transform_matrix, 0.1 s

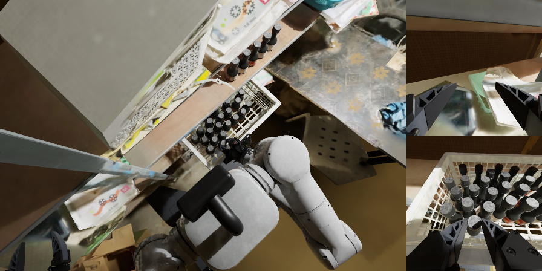R 144 -197 -196, 68 7 -73, 10 -99 0, 26. L 255 424 201, 90 -34 -26, -35 -94 -1, 90. Camera 87 -11 858, 15 -13 -98, -66 -76 0
right matrix: 0.725 0.101 0.682 0.144 0.073 -0.995 0.070 -0.197 0.685 -0.001 -0.728 -0.196; gripper: 0.026
left matrix: 0.243 -0.350 0.905 0.255 -0.099 -0.937 -0.336 0.424 0.965 -0.008 -0.262 0.201; gripper: 0.090

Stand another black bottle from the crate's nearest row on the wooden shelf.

right matrix: 0.725 0.102 0.682 0.144 0.071 -0.995 0.073 -0.199 0.685 -0.004 -0.728 -0.188; gripper: 0.013
